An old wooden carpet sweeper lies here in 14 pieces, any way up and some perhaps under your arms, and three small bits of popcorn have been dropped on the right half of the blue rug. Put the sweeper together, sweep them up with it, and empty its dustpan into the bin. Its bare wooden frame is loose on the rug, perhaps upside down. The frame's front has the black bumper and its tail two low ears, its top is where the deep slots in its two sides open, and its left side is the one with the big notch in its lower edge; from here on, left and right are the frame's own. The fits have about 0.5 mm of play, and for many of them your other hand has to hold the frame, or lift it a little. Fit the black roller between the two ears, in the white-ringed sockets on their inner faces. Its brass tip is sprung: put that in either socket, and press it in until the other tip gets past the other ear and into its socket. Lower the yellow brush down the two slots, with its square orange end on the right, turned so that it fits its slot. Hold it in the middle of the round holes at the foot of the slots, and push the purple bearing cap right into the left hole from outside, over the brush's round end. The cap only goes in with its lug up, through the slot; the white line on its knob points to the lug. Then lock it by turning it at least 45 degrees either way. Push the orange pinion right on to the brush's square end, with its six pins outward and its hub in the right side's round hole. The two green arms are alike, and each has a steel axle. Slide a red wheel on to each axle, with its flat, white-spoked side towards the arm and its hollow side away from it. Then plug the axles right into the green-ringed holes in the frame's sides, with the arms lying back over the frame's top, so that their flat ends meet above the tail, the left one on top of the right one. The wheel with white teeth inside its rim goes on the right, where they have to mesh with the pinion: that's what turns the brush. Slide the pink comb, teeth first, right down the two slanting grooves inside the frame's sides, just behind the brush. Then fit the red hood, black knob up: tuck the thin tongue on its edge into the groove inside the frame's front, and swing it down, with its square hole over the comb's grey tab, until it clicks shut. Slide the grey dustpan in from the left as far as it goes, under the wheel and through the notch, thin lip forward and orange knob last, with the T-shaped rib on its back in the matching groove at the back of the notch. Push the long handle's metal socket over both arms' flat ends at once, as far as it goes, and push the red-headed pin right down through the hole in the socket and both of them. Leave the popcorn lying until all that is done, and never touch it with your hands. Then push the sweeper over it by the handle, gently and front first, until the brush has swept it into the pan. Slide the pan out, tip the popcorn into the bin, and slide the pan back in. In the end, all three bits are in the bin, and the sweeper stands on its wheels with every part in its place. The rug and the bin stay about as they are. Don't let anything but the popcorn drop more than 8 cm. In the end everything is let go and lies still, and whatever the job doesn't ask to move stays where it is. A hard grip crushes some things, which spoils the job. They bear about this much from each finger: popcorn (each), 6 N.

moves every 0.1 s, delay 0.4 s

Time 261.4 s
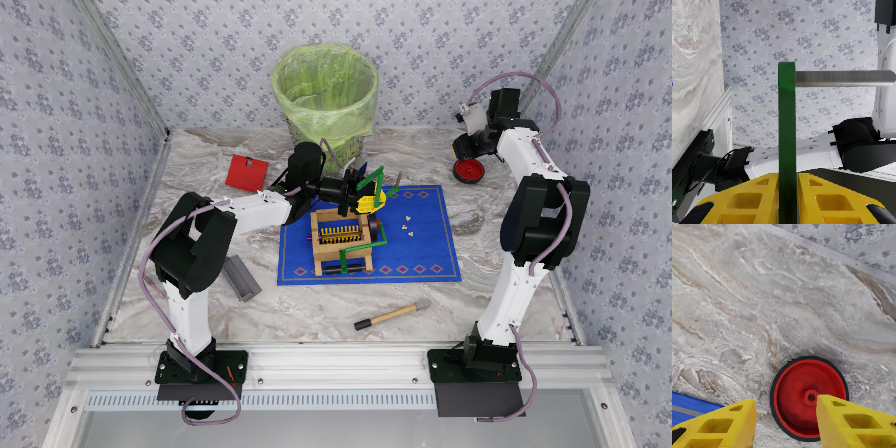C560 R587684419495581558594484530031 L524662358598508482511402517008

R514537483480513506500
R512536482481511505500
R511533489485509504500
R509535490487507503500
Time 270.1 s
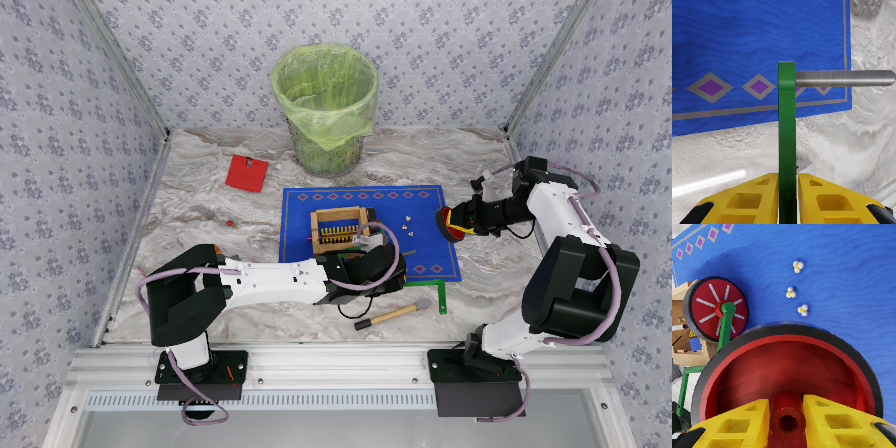C560 R565684355439575523576565491017 L532694327556574538580440498008

R480488488500501514490
R480489495501501511490
R482489499501500510490
R483491502502500509490
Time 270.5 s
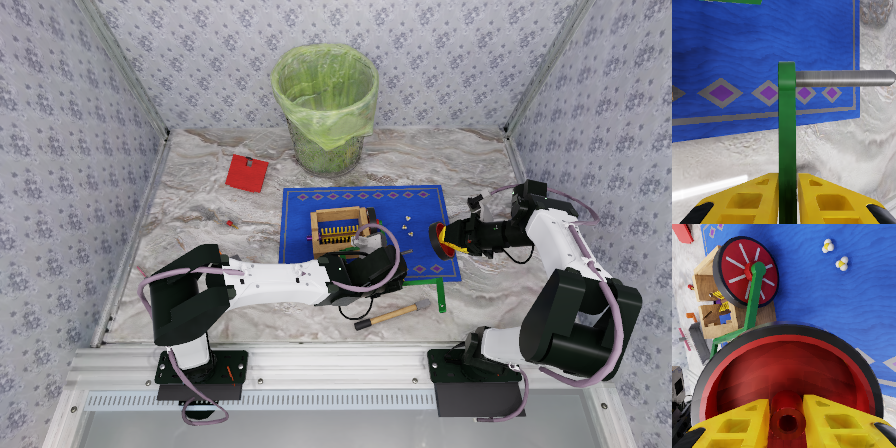C560 R558683344429566524566575490017 L531695328553574540581442500008

R484491505503500508490
R484492504503500507490
R487489504503500507490
R489489505503500506490
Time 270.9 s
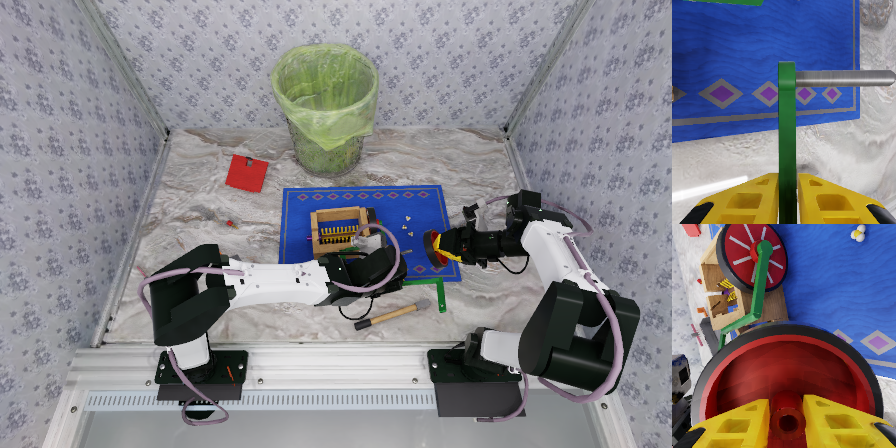C560 R555684340426563524562578487017 L531695328553574540581442500008

R488490504503499506490
R486492503503499506490
R486492502503499506490
R489490503503499506490
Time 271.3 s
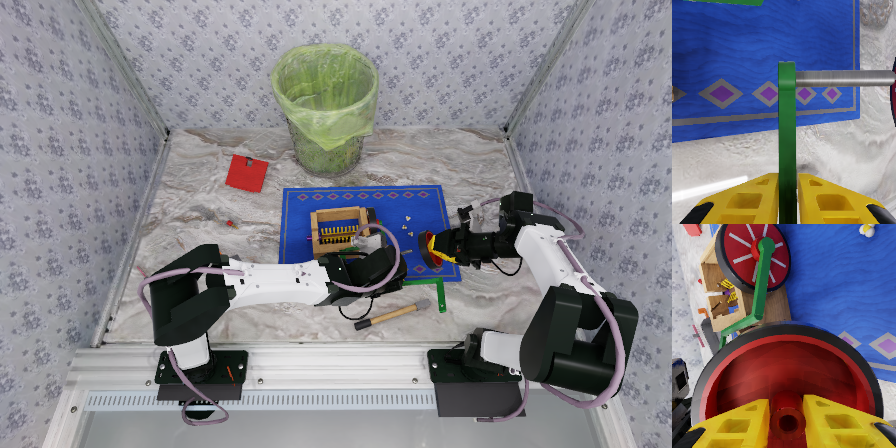C560 R552685341426562524561578487017 L531695328553574540581442500008

R492488504503499506490
R494487504503499506490
R494488503503499506490
R493488503503499506490
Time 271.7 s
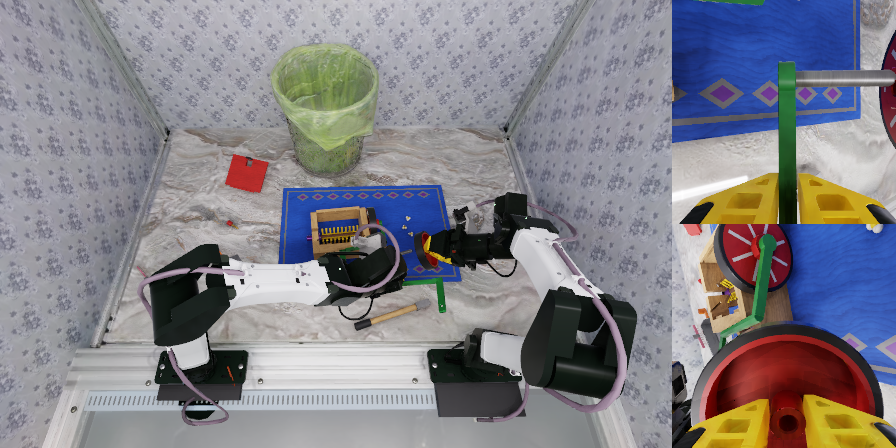C560 R550687341425562524561578487017 L531695328553575540581442500008

R493488502503499506490
R494489502502499505490
R495491501502499504490
R497493501
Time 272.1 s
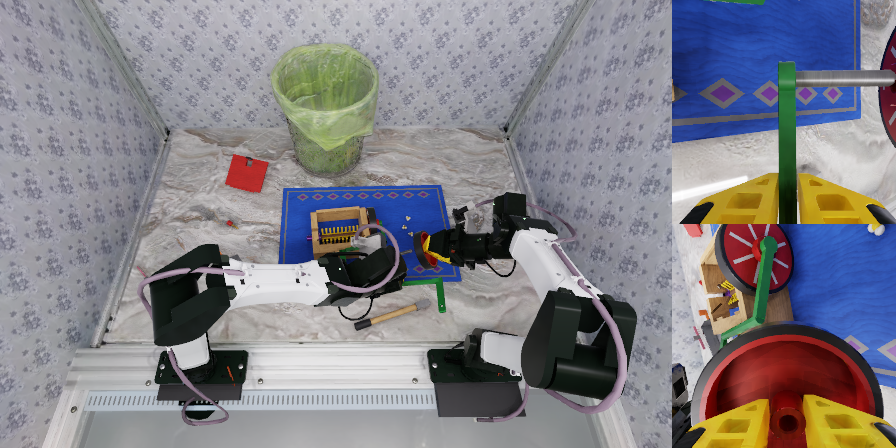C560 R550687341425562525560579487017 L531695328553574540581442500008

R499495501
R500497501
R500498502
R501499501
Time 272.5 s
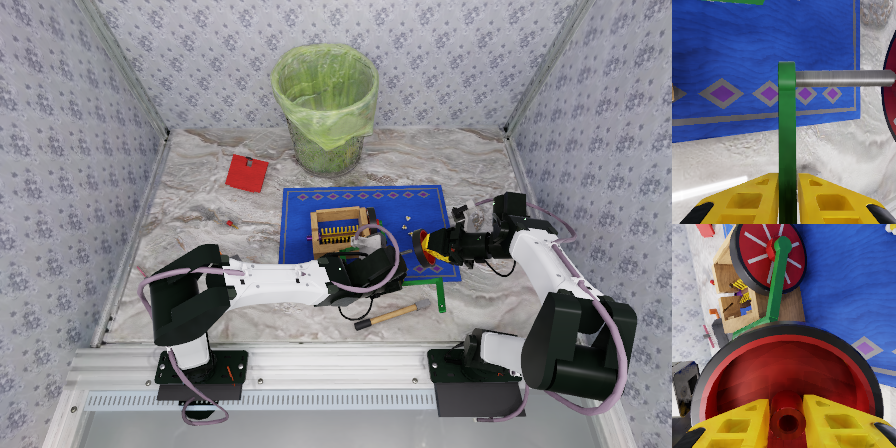C560 R549685341423558525557581488017 L531695328553574540581442500008

R501499502
R501499502
R501499502
R501499501
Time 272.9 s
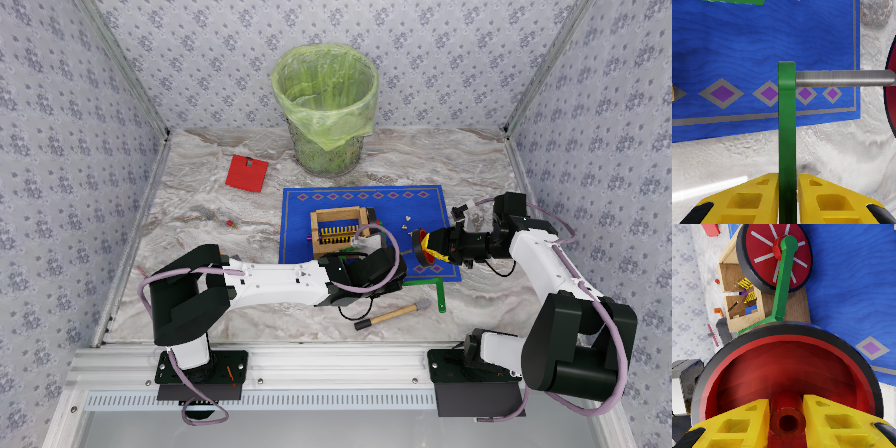C560 R548684341422557525556582488017 L531695328553574540581442500008

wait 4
R499502500
R497503500
R496504500
R496505500
R497506500
R497508499
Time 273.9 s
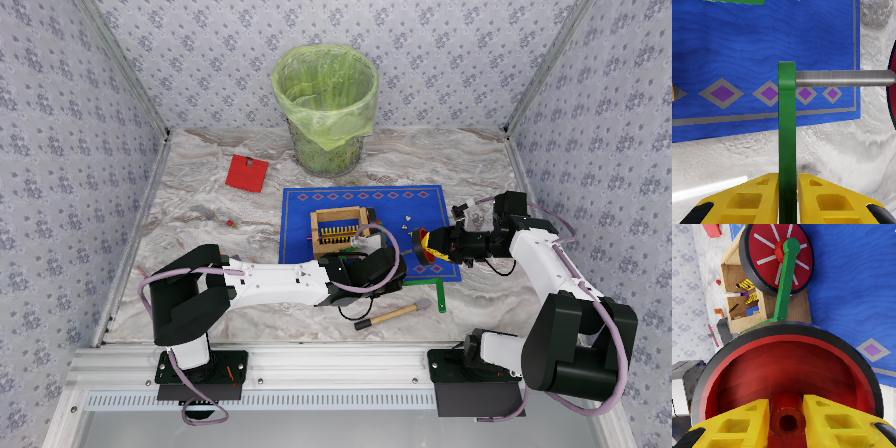C560 R548684342422557525556582489017 L531695328553574540581442500008

R497509498
R497511497
R497512496
R497513496
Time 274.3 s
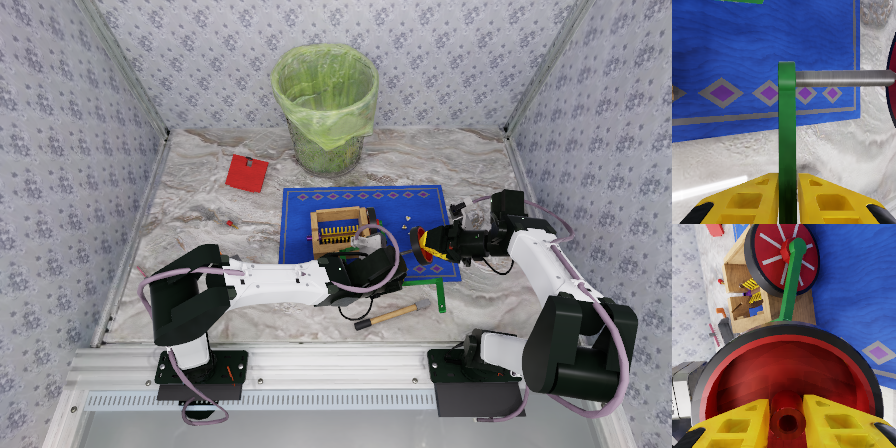C560 R547683342421556526556582490017 L531695328553574540581442500008

R498512496
R500511496
R501511496
R501511496
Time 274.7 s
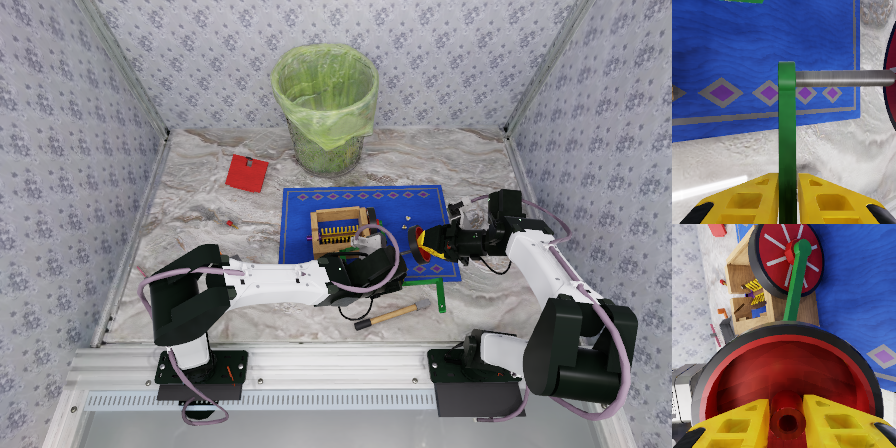C560 R545683342421556526556583491017 L531695328553574540581442500008

R501511496
R501510496
R501507497 L501498500
R501505498 L502497500
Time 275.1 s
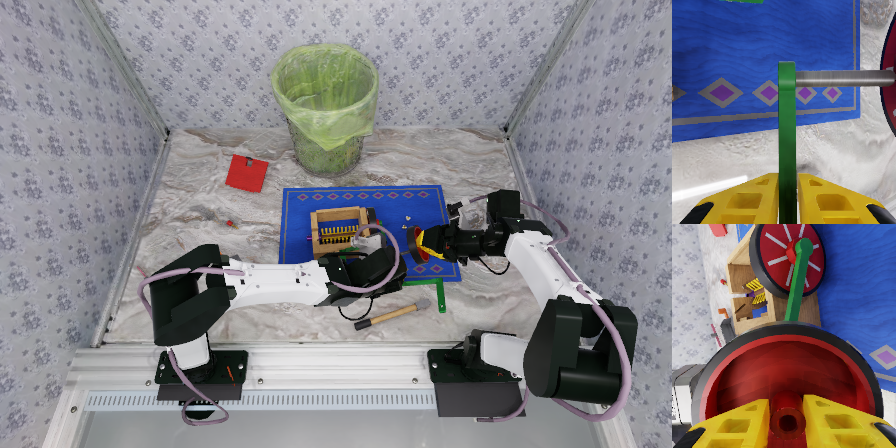C560 R545683342421556526555583491017 L531695328553574540581442500008

R501503499 L502497500
R500502499 L502496501
R500502499 L502497500
L502497500
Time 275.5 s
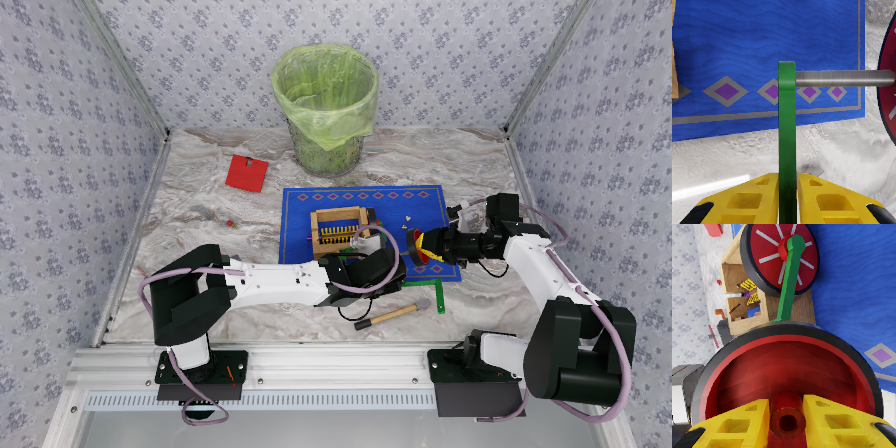C560 R545685342422556526556582490017 L531696327553575540582442500008

L502497500
L502497501
R501501499 L502497501
R503501500 L502497501
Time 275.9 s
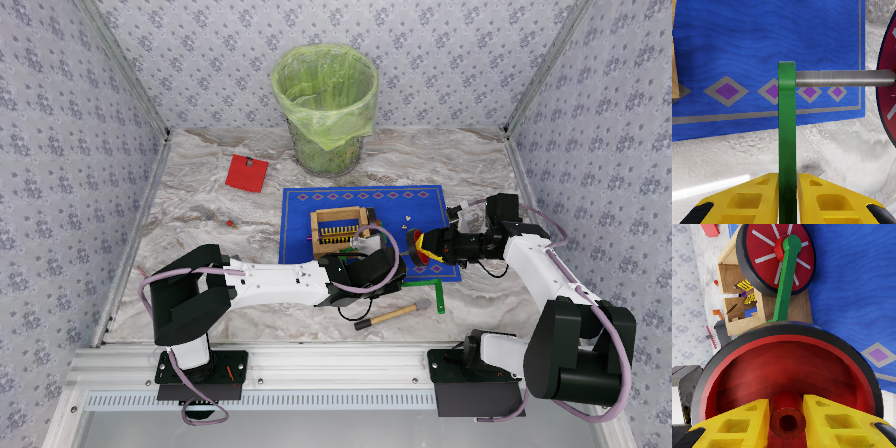C560 R545685342422557526556582489017 L531696327553575540582442500008

R503502499 L502497501
R503502499 L502497500
R503502498 L502497501
R503503497 L502497501
R503503497 L502497501
R503503497 L502497500
R503503497 L502497501
R503503497 L502497501
R503503497 L502497501
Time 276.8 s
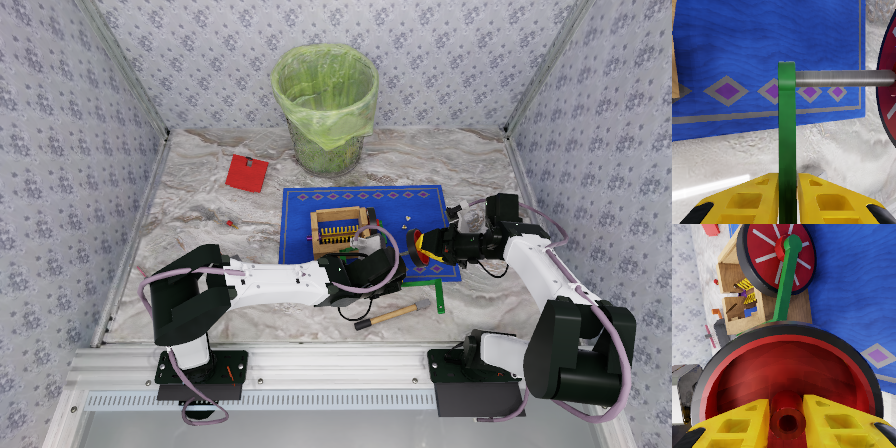C560 R545685342422557526557582490017 L531696327553575540582442500008

R503502497 L502497501
R502502498 L502497501
R501501499 L502498501
L500500500
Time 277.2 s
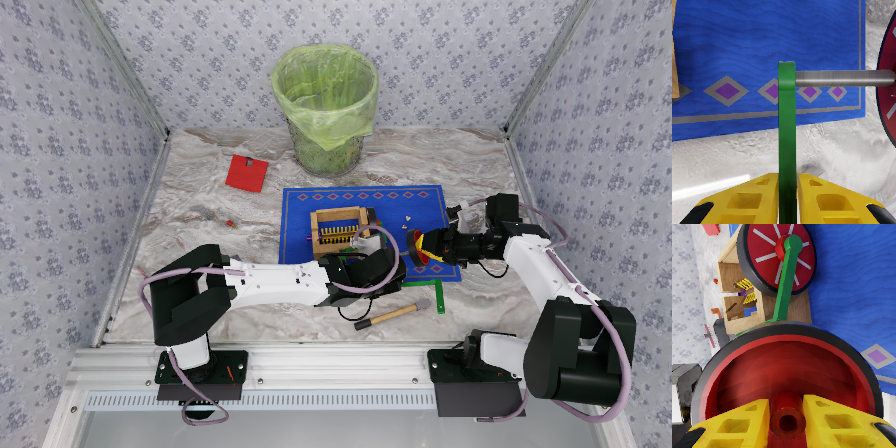C560 R545686342422557526557582491017 L531696327553575540582442500008

hold
hold
hold
hold
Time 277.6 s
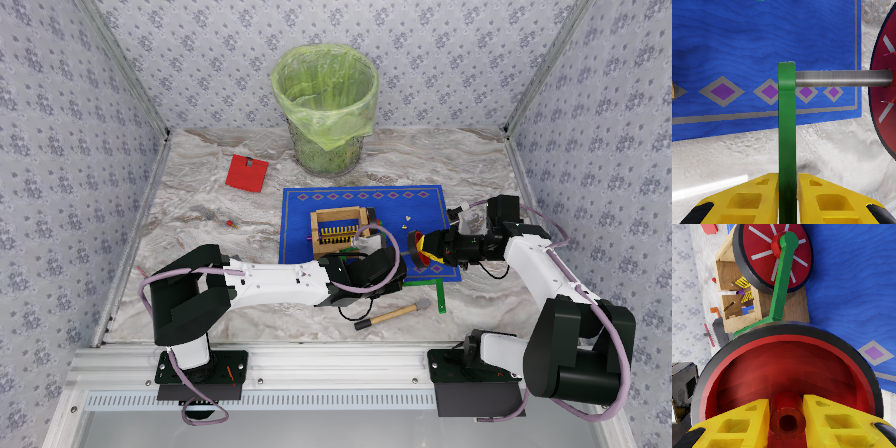C560 R546686341422557526557582490017 L531695327553575540581442500008

R498500500
R496501499
R495501500
R494502500
R492504500
R490505500
R490505502 L499499502
R490504503 L498499504
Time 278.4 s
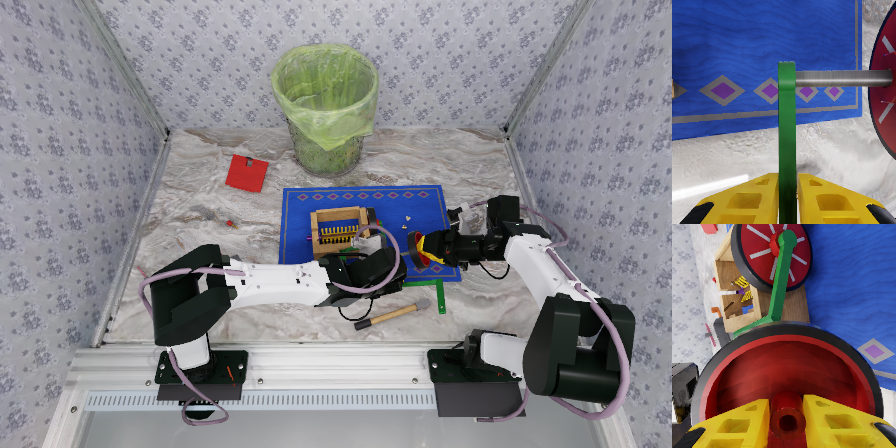C560 R546686341422557525556582489017 L531696327553575540581442500008

R490504503503501499490 L499499504
R490504504503501499490 L500498504
R489504504503501499490 L501497504
R489504504503501499490 L502497503
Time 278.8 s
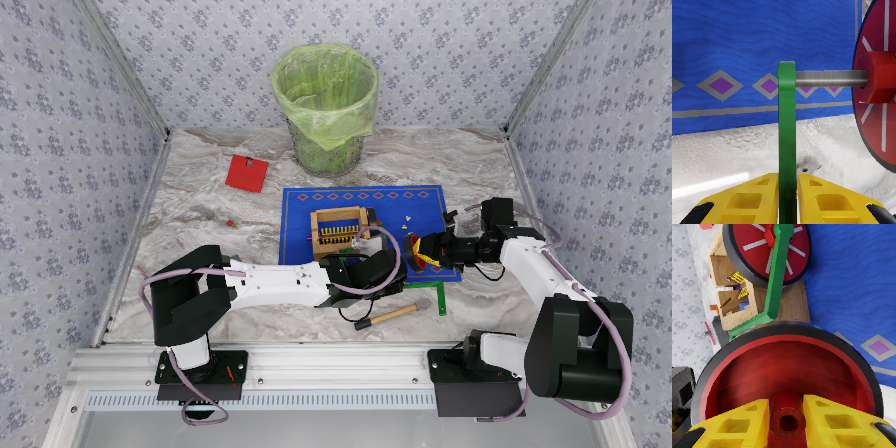C560 R544689340421557524556582487017 L531696326553575539582442500008

R491502503503501499490 L502496502
R492502503503501499490 L503496502
R492502503503501499490 L503496501
R492502503503501499490 L503496501
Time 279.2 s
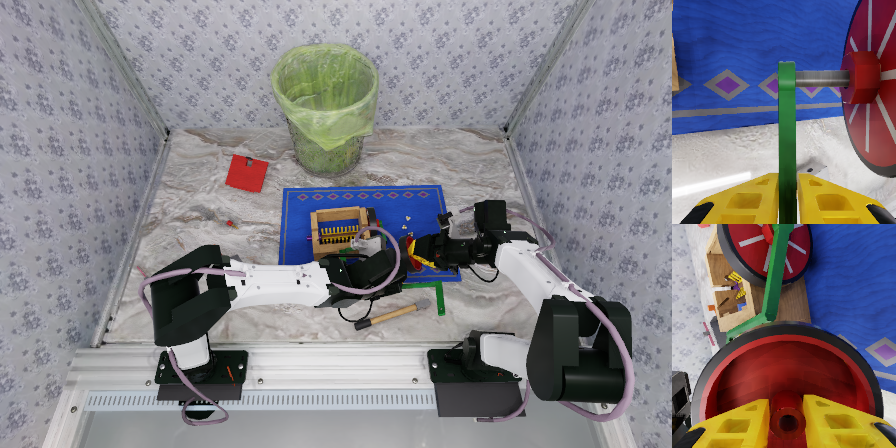C560 R541690340421557524556582487017 L531696326552576539582443501008

R491503502503501499490 L503496501
R491503502 L503497501
R492503502 L503497501
R494502502 L502497500
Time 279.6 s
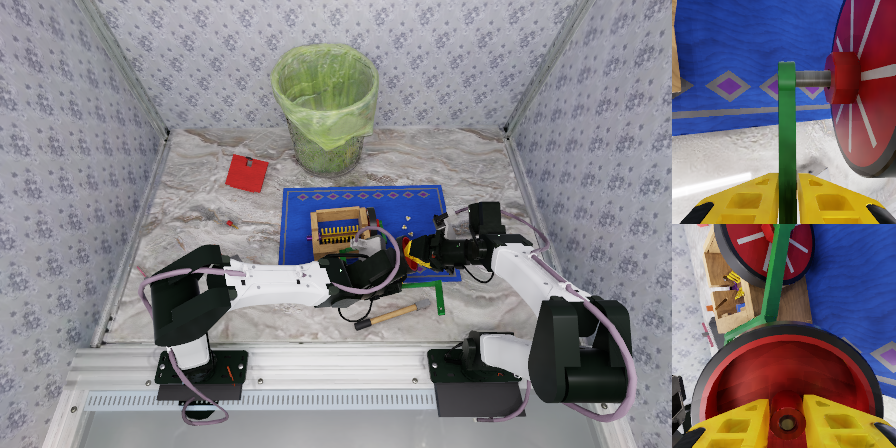C560 R539692340421557524556582488017 L530696327552576539582443501008

R496500502 L502498501
R497500501 L502498500
R497500501 L502498500
R497500501 L502498500
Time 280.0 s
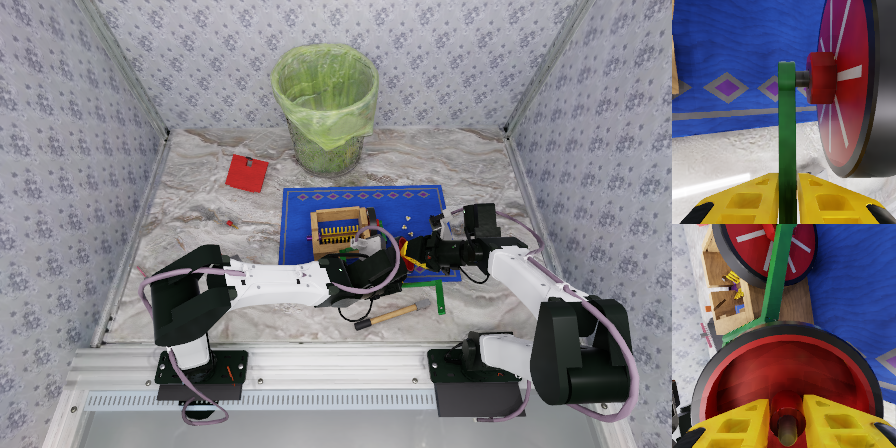C560 R537693340421557524556582488017 L531696327552575540582443501008

R498500501 L501498501
hold
hold
hold
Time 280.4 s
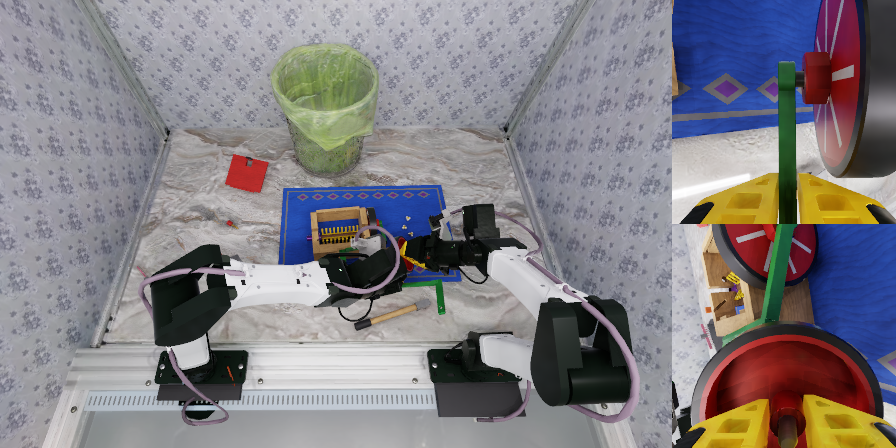C560 R537693341422557525556582489017 L531696327553575540582442500008

hold
hold
R499499500500499500514
R499499500500499500509
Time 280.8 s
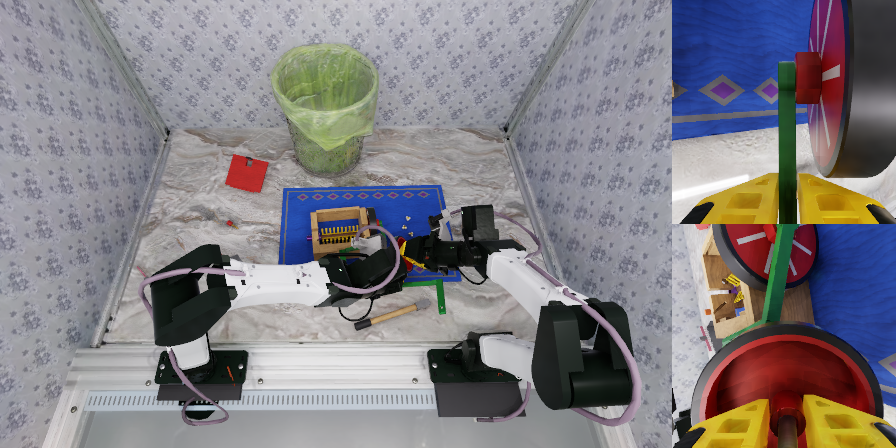C560 R537693341422557526556582488017 L531696327553575540582442500008

R500499500500499500507
L497503498
L497503498
L497503499
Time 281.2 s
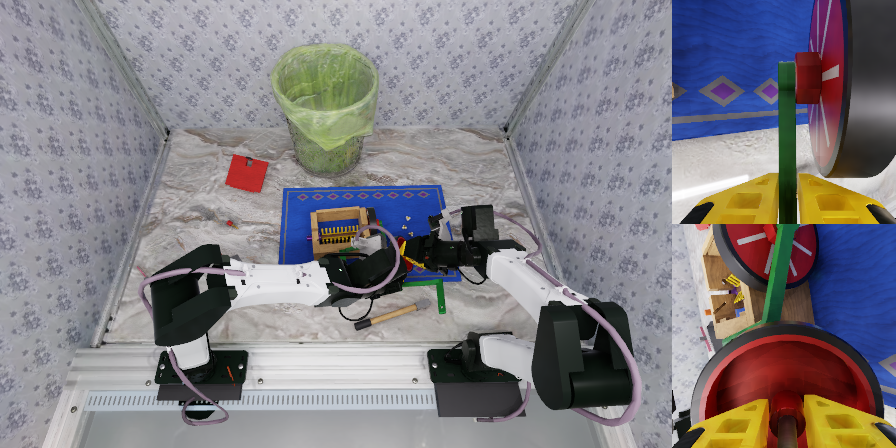C560 R537693341422557526556582489022 L531695327554574540581441500008

L497503499
L497502499
L497502499
R502498501499501501500 L497502499
R504498502 L497502499
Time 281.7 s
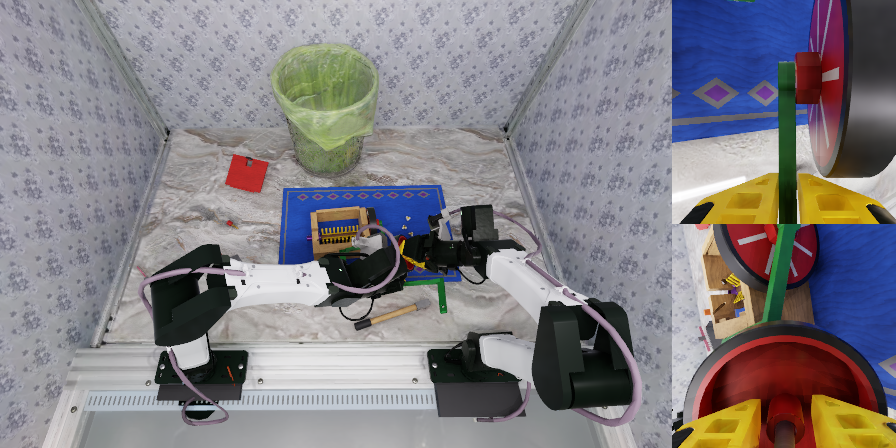C560 R537693341422557526557582489025 L532695327554574540581441499008

R507495501 L497502499
R510492501 L497502499
R520483501 L497502499
R530476502 L496503499
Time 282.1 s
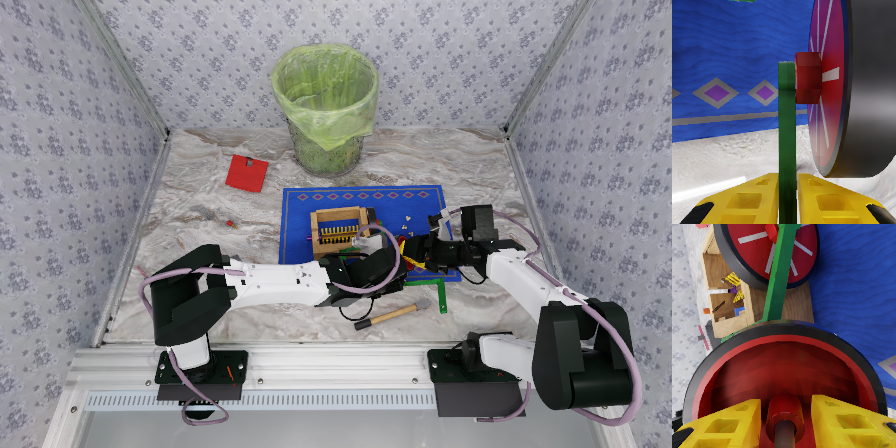C560 R537693341422558526557582490025 L532695327554574540581441499008

R527474505503497499500 L495505500499499503493
R517476504505491497500 L494505500499499503493
R496480504508483496500 L495505500499499503493
R486484507510479495500 L495505499499499503494
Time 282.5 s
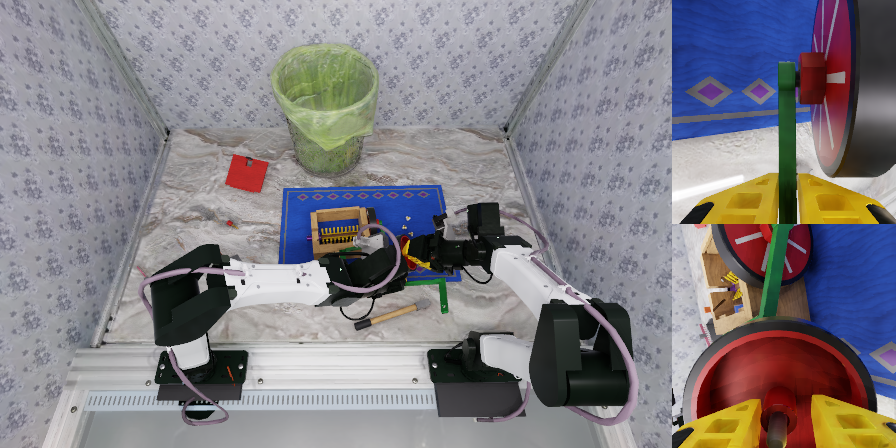C560 R541691341422558525556582487025 L533694327555573540580440499008

R480488510512476493500 L496505499
R478492512513475491500 L497503499
R482495514513477490500 L489490500
R485497514513479490500 L481478501498499502493
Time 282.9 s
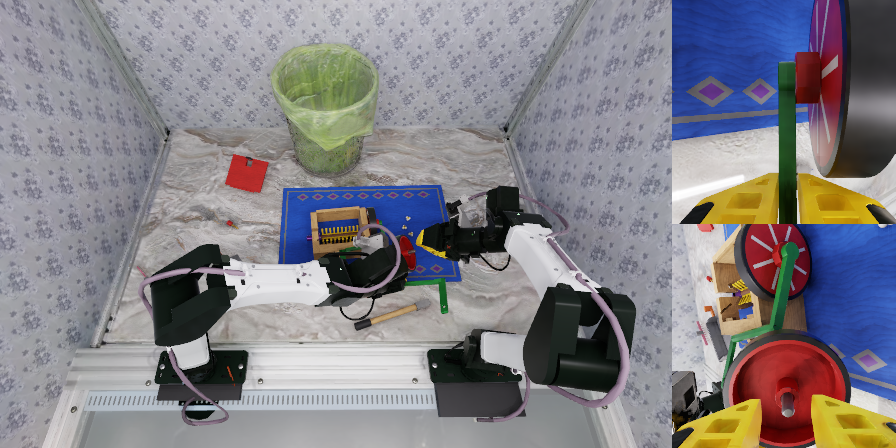C560 R546684344423560522561579495025 L532694327555574540580440499008

R490499511511485492500 L481474500
R490500511511485492500 L478466499498499501493
R489500512511484491500 L476466497496500501493
R490499513510486492500 L479475496496501502493
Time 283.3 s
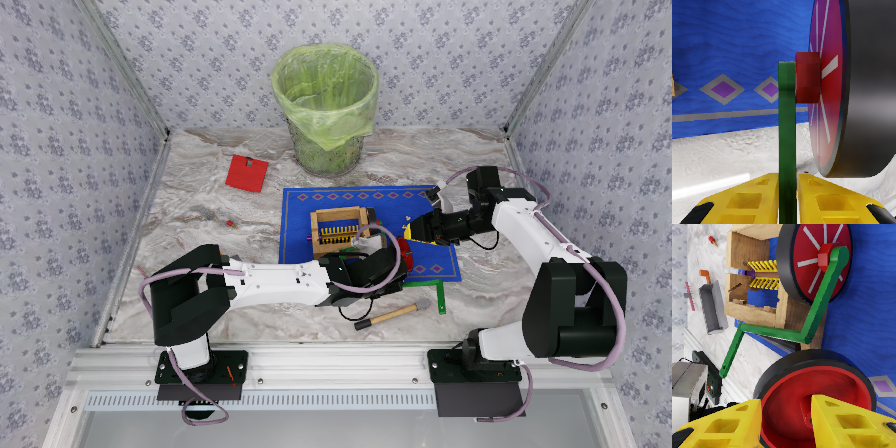C560 R539682348423564509564574519025 L530695327552576539582443500008

R491499513510487493500 L473477496494501503493
R493500511509487493500 L469479496492502505493
R491501512509486492500 L464478495491503506493
R493501510507489494500 L471482494492504505493
